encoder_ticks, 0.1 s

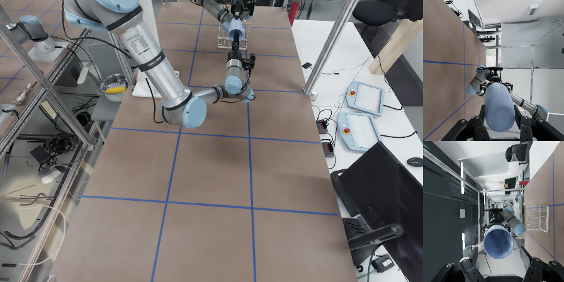R joints 41 -48 62 46 111 122, 481 -46 371, 2 98 18, 0 18 -98, 88. L joints -49 -128 -76 -205 -129 -124, 482 70 390, -5 -98 -17, 1 -17 99, 61. Camera 412 -1135 1005, -2 57 -82, 100 6 1
2516,1504,2756,2576,3311,3439,88,1485,588,1180,-280,584,643,61

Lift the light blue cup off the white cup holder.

2516,1504,2756,2576,3311,3439,88,1489,577,1194,-295,586,645,20
